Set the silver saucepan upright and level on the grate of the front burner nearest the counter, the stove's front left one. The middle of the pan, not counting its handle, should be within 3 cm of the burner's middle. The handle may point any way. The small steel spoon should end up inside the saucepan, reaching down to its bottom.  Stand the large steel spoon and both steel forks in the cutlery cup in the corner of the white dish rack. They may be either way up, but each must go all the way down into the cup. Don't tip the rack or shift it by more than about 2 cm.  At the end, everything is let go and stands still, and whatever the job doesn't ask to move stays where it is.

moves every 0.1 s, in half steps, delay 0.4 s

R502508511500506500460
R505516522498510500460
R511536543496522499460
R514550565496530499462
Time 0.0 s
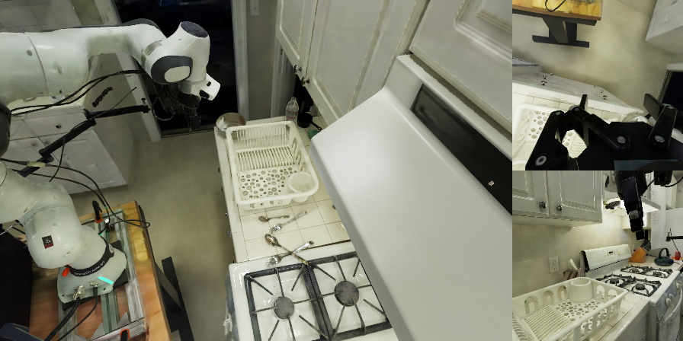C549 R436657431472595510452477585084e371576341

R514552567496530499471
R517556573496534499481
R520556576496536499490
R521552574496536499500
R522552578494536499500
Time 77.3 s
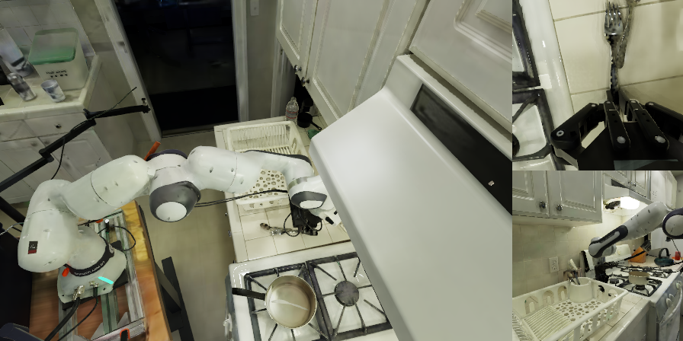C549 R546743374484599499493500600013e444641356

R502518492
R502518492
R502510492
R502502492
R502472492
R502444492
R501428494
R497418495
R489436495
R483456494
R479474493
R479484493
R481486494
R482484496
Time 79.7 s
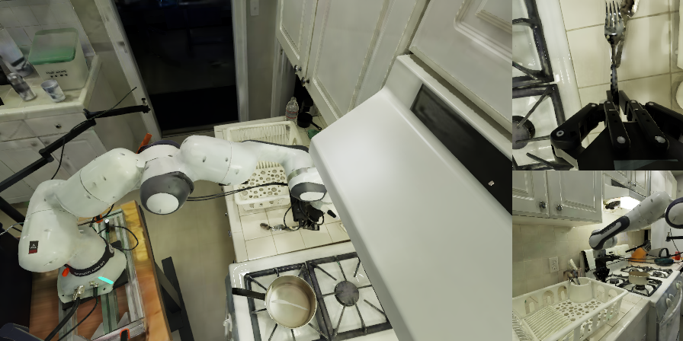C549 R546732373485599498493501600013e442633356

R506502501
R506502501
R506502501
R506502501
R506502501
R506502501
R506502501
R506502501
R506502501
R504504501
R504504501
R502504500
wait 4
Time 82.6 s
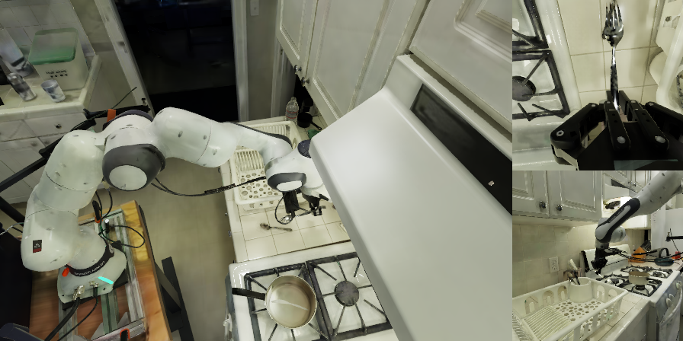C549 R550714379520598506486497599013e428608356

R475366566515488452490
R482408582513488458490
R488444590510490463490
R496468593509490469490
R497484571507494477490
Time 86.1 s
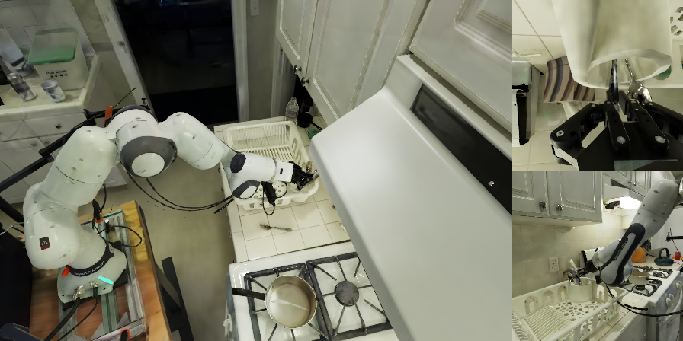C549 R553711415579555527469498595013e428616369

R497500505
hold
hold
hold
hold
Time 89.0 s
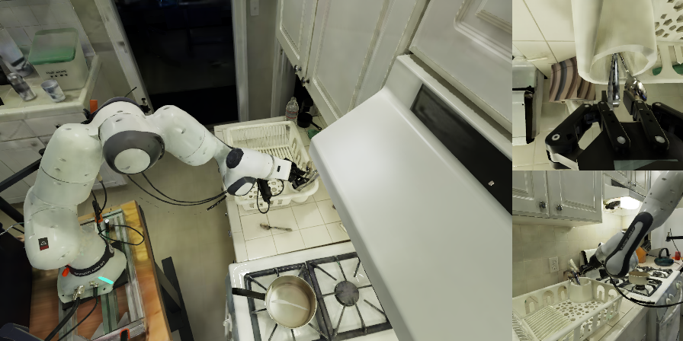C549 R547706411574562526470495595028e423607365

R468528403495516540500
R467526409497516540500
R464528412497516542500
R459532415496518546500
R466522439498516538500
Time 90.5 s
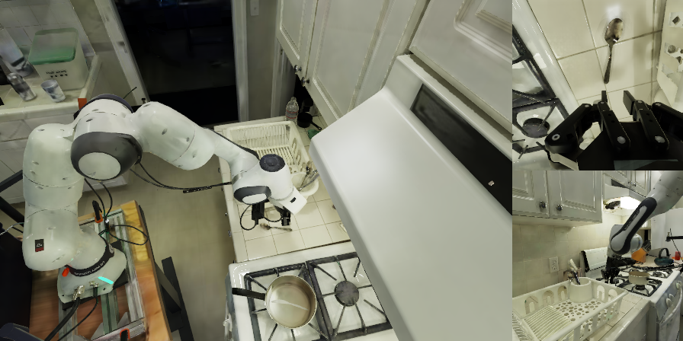C549 R529726376520598504503495600028e420599355

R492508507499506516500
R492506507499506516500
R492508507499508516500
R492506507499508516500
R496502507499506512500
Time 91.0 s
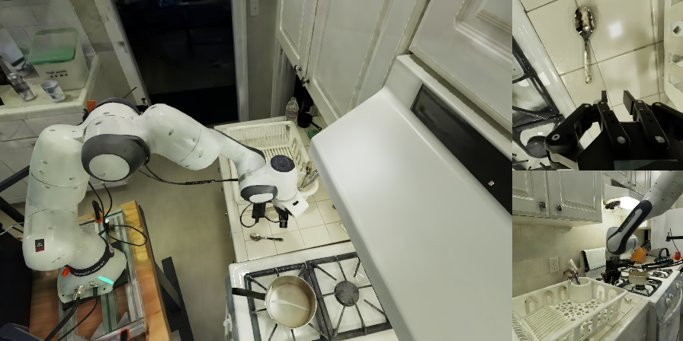C549 R526730375509600501509498600028e423602357

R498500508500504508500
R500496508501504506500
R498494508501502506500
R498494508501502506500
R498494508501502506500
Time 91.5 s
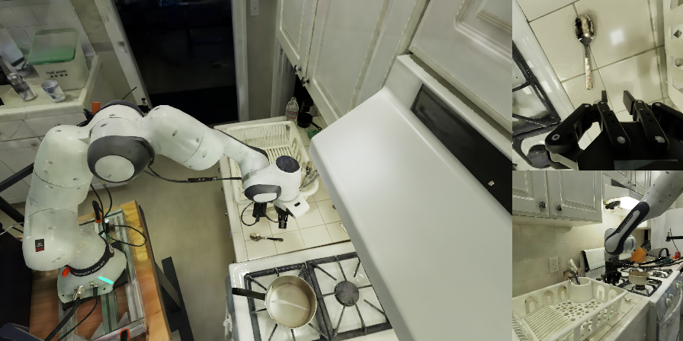C549 R524732375503600500512500599028e424604357

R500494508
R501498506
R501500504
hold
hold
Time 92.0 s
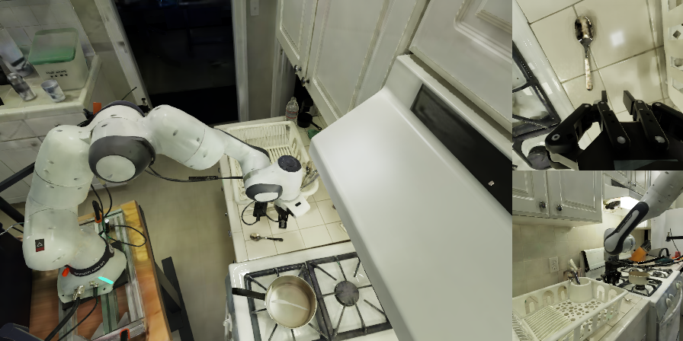C549 R524732375501600500513500599028e424604358

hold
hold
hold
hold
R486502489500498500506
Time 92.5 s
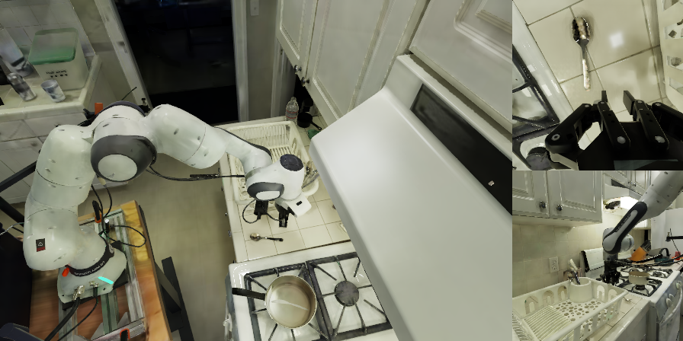C549 R524732376500600500513500599028e425605358

R473506476500496500506
R450512456500494500506
R433514442502492498500
R434508447503492497500
R442514456503492495500
R452520469503494495500
R465526482503494495500
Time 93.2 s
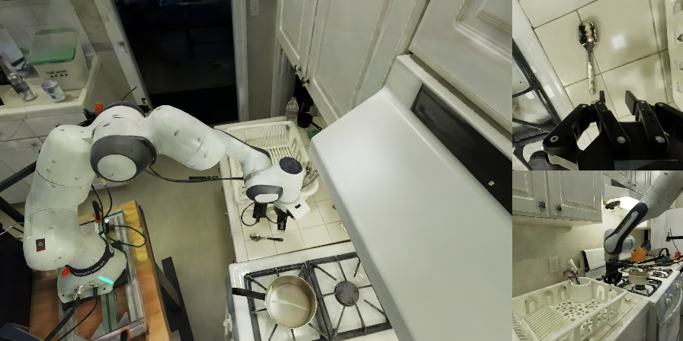C549 R522734373498600499513502599034e424604358

R475528490505496495500
R486524497505496495500
R494522501503498495500
R500522502503498495500
R502522502504498493500
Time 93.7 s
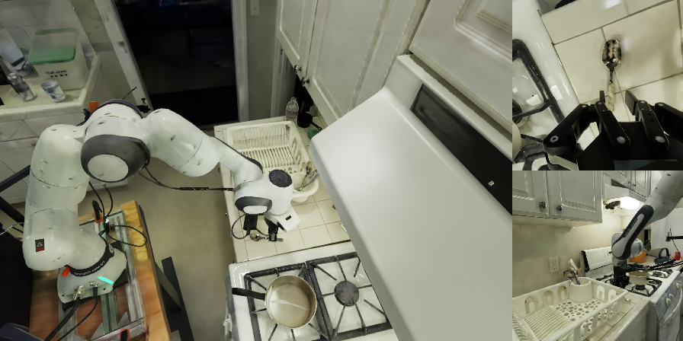C549 R514739366497600498510502599034e423602356

R501522504504498493500
R502520502503498495500
R496518501503496495500
R494518501503496495500
R494516501503498495466
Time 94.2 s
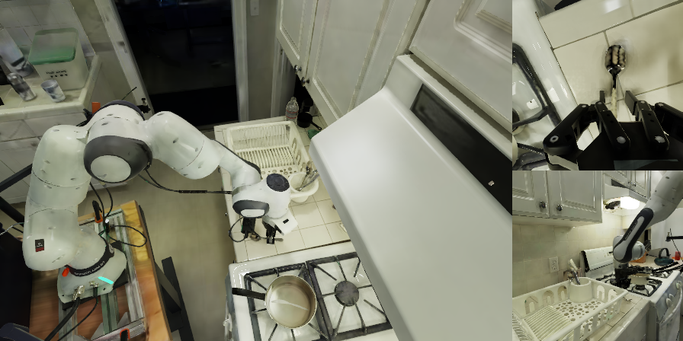C549 R513743365497600499510502599034e424603356

R494516501503498495466
R494516499503498495469
R492516492503498497478
R490514490501498496487
R490514490501498496493
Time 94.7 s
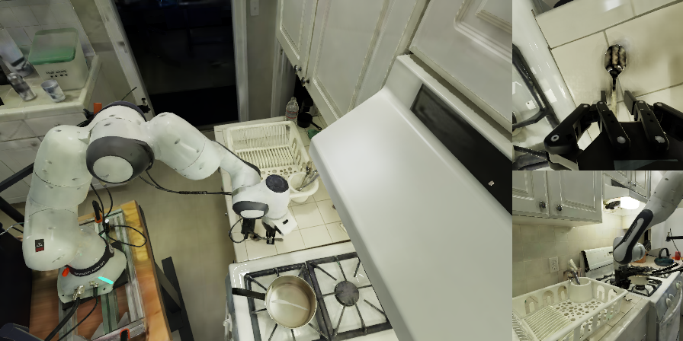C549 R513744366498600499509501600026e424604357

R490514490501498496493
R490514490501498496493
R490514490
R490514490
R490514492
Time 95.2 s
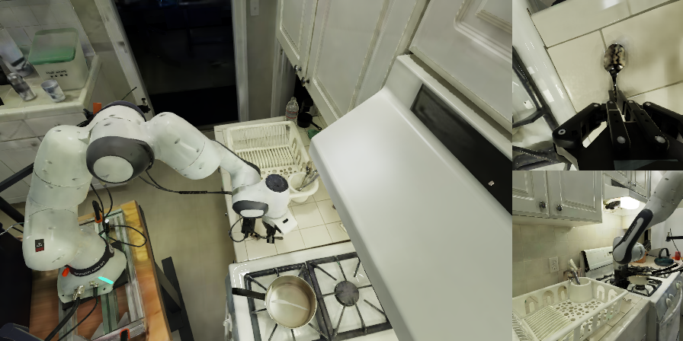C549 R513744367498600500509500600007e424604357

R490514492
R490506492
R490498492
R490468492
R490440492
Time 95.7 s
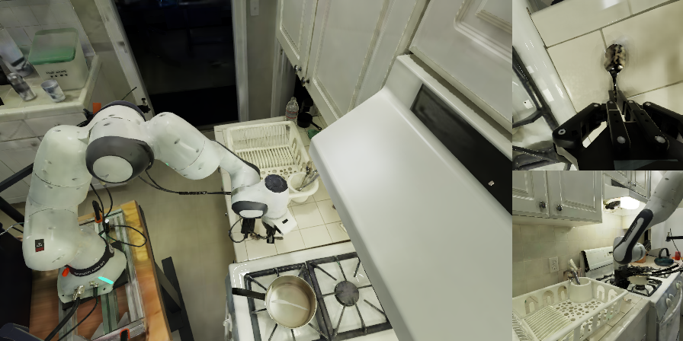C549 R513744367499600500509500600007e424603356

R490424492
R487414495
R482430498
R480452498
R478472497
R480482496
R482486496
R484484497
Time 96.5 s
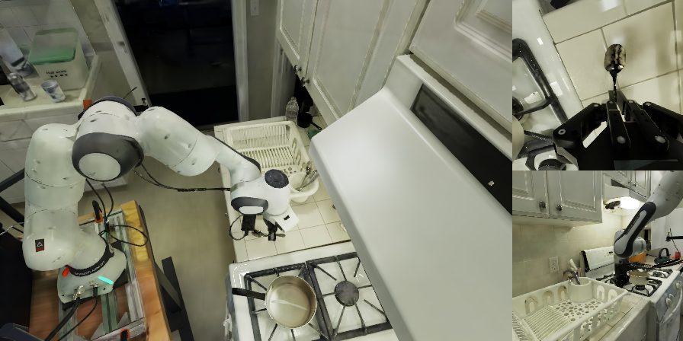C549 R514735366501600501510499600007e420599355

R486482497
R490484500
R494490501
R498496500
hold
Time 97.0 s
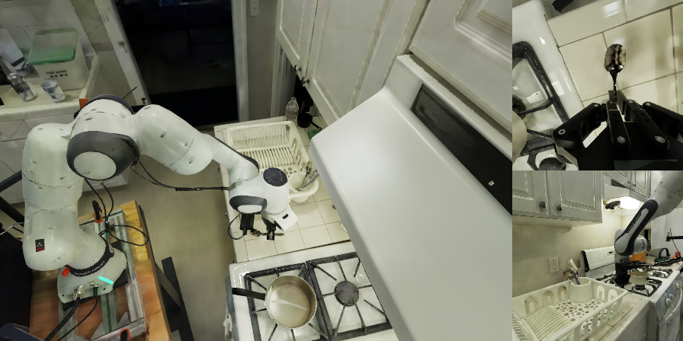C549 R513734366500600500508500600007e419598354

R502504500
R502504500
R504504501
R504504501
R504504501
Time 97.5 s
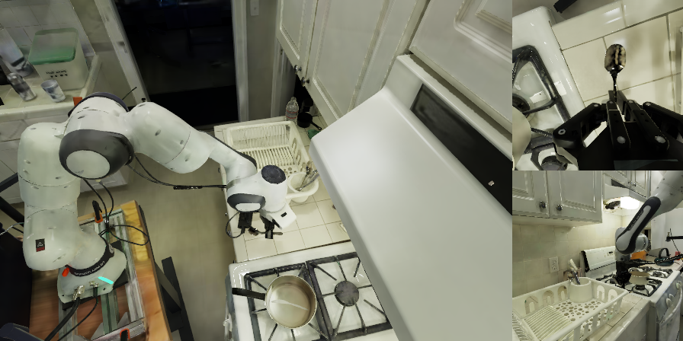C549 R511732365500600500508500600007e417596354

R504504501
R504504501
R504504501
R504504501
R504504501
R504504501
R504502501
R506502501
R506500501
R506500501
R504500501
hold
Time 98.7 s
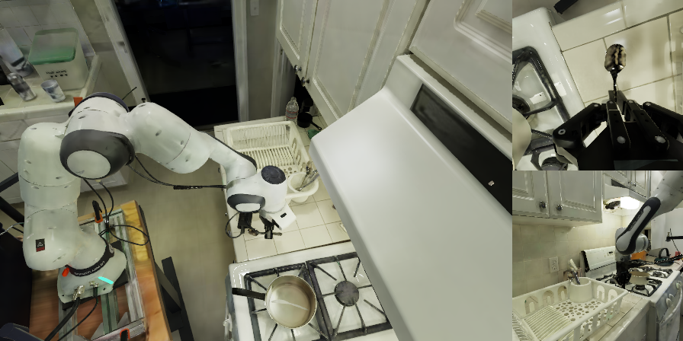C549 R511732365500600500509500600007e418596354

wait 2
R504488493500502498493
R506474483499502494493
R513440460499504487493
R515408440496506481493
R515380423497508475493
R506368417498510471493
R499394414498510471493
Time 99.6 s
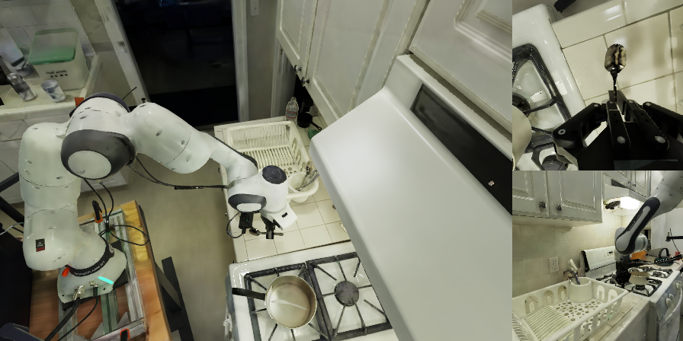C549 R513731364501600500509500600007e417596353

R495424413500508473493
R493454421499506477493
R497476420500506480493
R502488416498506479493
R508494410498504479493
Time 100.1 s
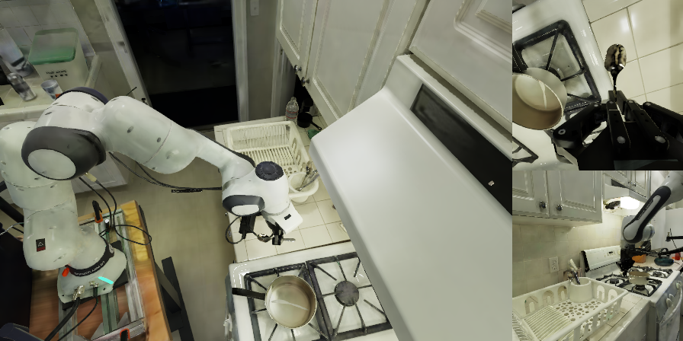C549 R520713349516599495515502599007e410589348

R501494431500502484493
R503494429500500484493
R508494426498500483493
R513494415498500481493
R509498432499500485493
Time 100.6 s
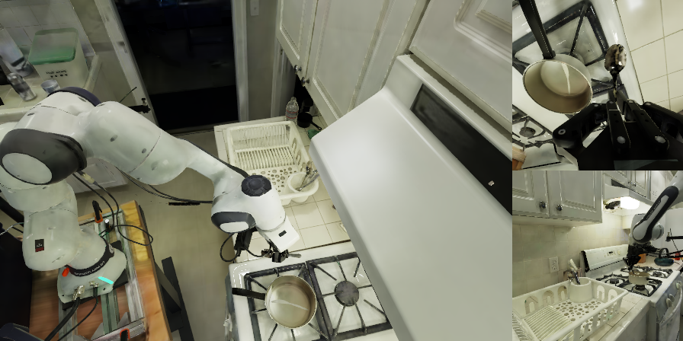C549 R523709334528596492521502598007e407587343

R512502429500502484493
R514504427498502481493
R520504418498502479493
R518522420498502481493
R515536423498502483493
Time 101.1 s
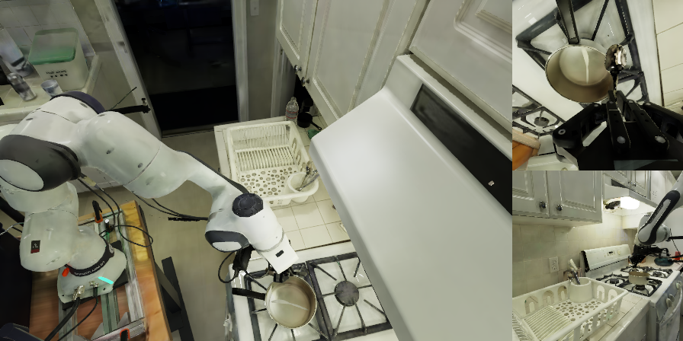C549 R526708320536593489524502597007e408587340

R508560453499500487493
R505572477498498491493
R503566495
R504558501
R504544501
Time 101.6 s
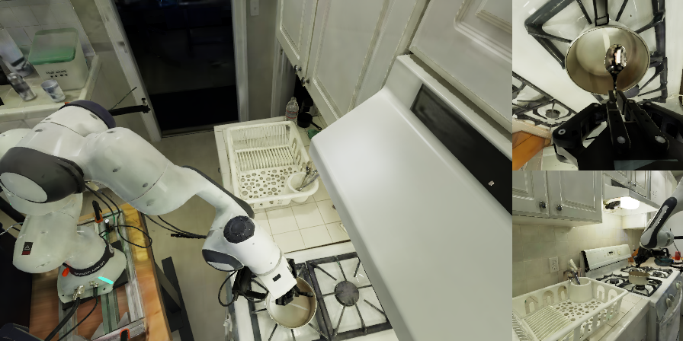C549 R529711306545588487527500596007e413590336

R505534497
R506528493
R504522493
R504518493
R504516493
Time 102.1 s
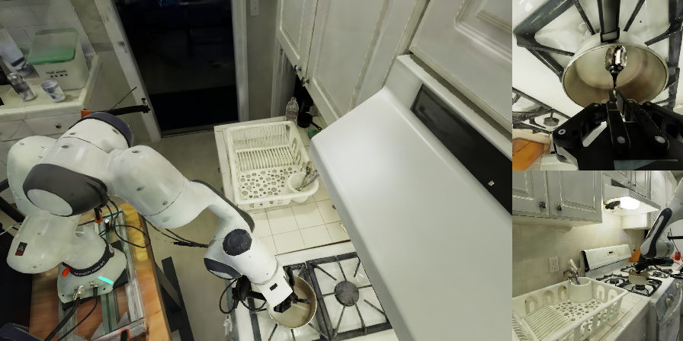C549 R529723305546588487527500596007e420595334

R504514493
R502516492
R502512492
R502506492
R502502492
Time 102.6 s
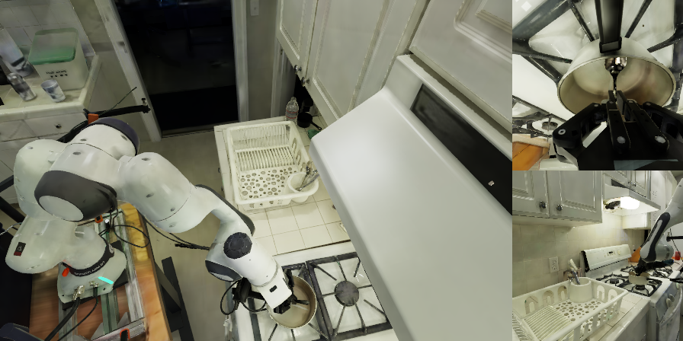C549 R529728306547588487527500596007e423598333

R499500494
R499500494
R499500494
R499500494
R499500494
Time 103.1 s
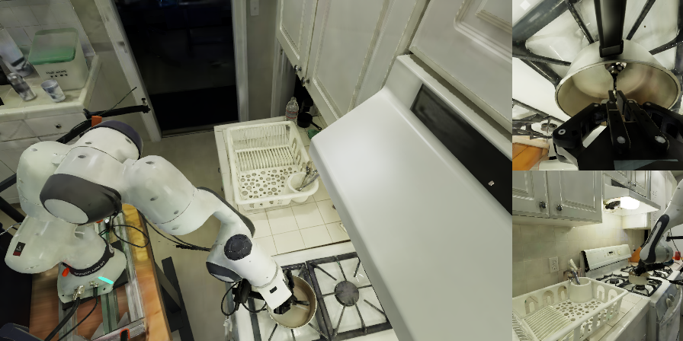C549 R530730306547587487527500596007e424599332

R498498498
hold
hold
hold
hold
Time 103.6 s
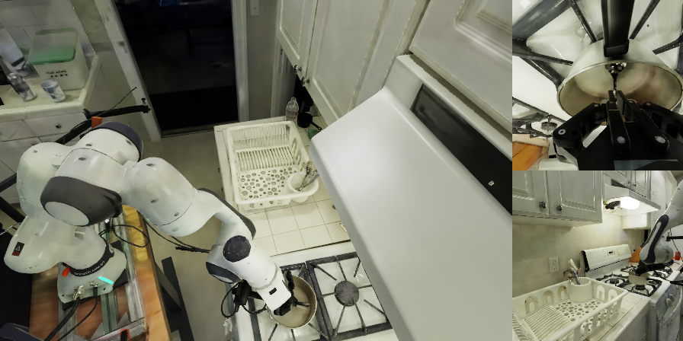C549 R530730305548587487526500596007e424599332

hold
R498498500500500500514
R498498500500500500513
R498498500500500500513
hold
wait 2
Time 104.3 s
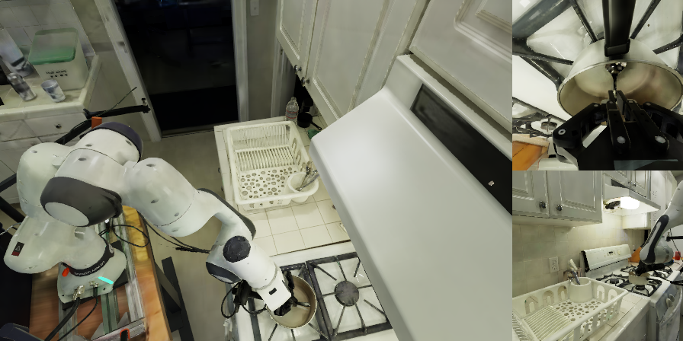C549 R530730305548587487526500597011e424600331

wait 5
R496488501
R493476503
R487446503
R483420504
R463408510501500506500
R443408518504500511500
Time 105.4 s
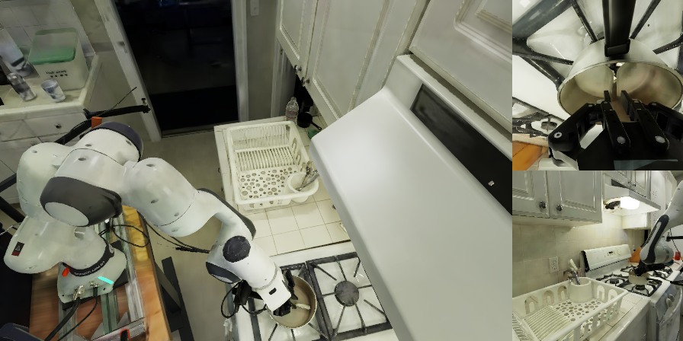C549 R530730305548587487526500597020e424599332

R427432523505500515500
R425456524507502516500
R430478519507502516500
R439490515507502514500
R452494512506502511500
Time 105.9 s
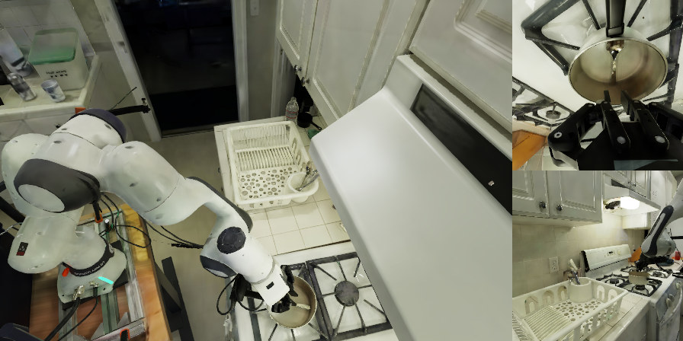C549 R527717304549586486526501597020e416592334

R463492510504502511500
R469492510504502509500
R473492510504502509500
R473492510504502509500
R474492509502502509500
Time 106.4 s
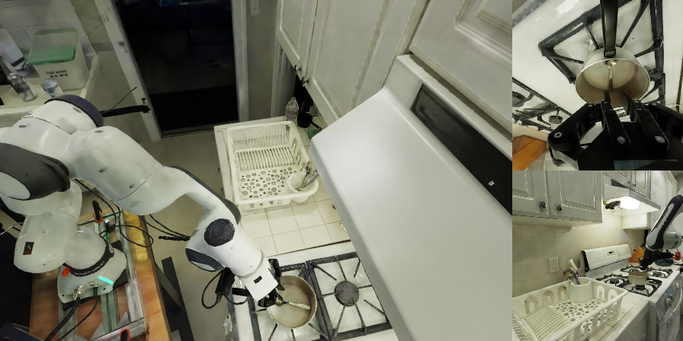C549 R517713307544589488525500597020e406586336

R478492507503502507500
R484492507503502507500
R489494506503502505500
R493494503503502505500
R495494503
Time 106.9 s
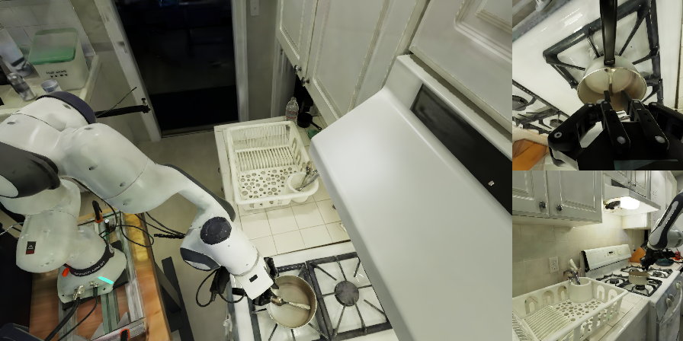C549 R513712308541590489525500597020e403584336

R495494503
R498494502
R500494500
R502496500
R504498501
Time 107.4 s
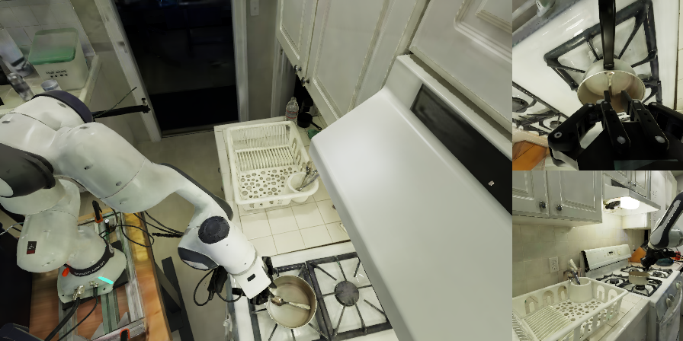C549 R512712308540591490525500597020e402584336

R504500501
R504502499
R504502499
R505502497
R504502499
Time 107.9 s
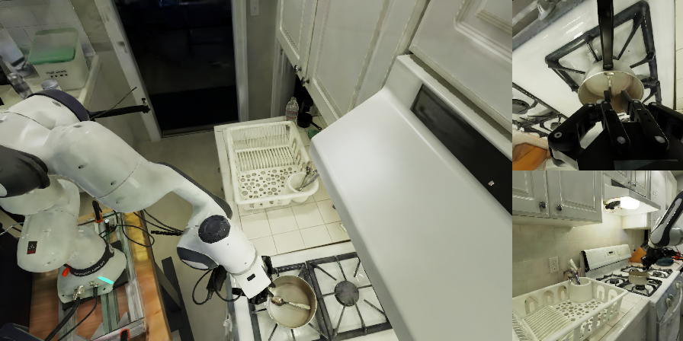C549 R511711308539592490526499597020e401583335

R502502498
R502504498
R502504498
R502504498
R502504498
R502504498
R502504498
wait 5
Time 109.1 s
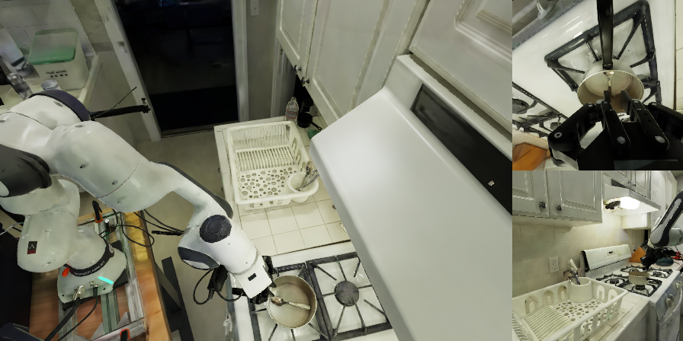C549 R512711308539592490526500597020e401583335

hold
hold
hold
hold
hold
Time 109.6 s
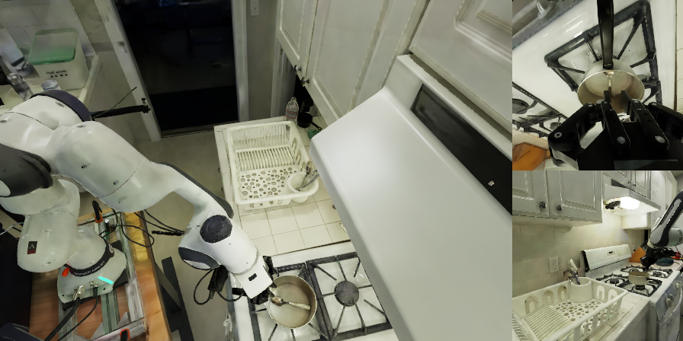C549 R512711308539592490526500597020e402583336

hold
hold
hold
hold
hold
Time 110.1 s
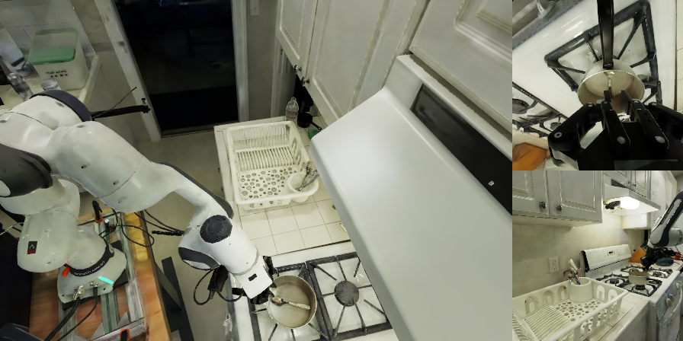C549 R512711308539592490526500597020e402583336

done
